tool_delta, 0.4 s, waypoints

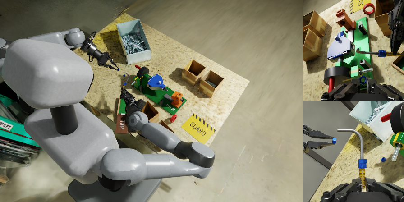R -170 1012 706, -37 31 88, 71 70 5, 10. L -202 942 802, 71 68 -16, -59 47 -66, 14. Camera 1143, 0 85 52, 100 0 0

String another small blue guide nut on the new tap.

R500500500500500500490 L544495502511510507486
